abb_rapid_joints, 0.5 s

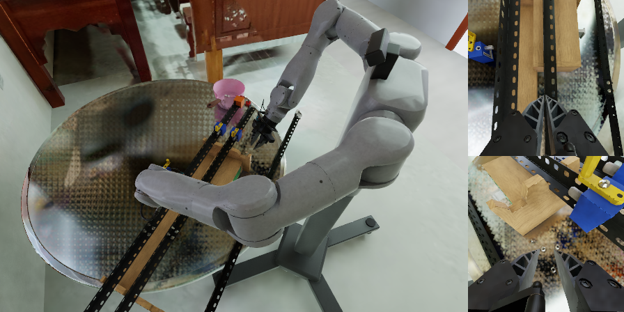R joints 2 -46 -50 -111 92 10 -15, 362 -78 64, 31 41 -85, 77 -64 -3, 24. L joints 7 -38 21 -61 -29 -2 -64, 461 317 107, 0 -31 -95, -100 1 0, 2. Camera 120 640 940, 26 -56 -78, -91 -42 0
T_ROB_R: MoveAbsJ [2.0,-45.8,-50.4,-110.6,91.9,9.6,-15.4], vmax, fine, tool0;
T_ROB_R: g_MoveTo 24.1;
T_ROB_L: MoveAbsJ [7.3,-37.6,21.0,-60.9,-28.9,-2.1,-63.8], vmax, fine, tool0;
T_ROB_L: g_MoveTo 2.0;

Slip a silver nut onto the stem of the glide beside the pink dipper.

T_ROB_R: MoveAbsJ [-1.1,-48.5,-49.2,-111.0,96.2,10.1,-22.8], vmax, fine, tool0;
T_ROB_R: g_MoveTo 24.4;
T_ROB_L: g_MoveTo 0.0;
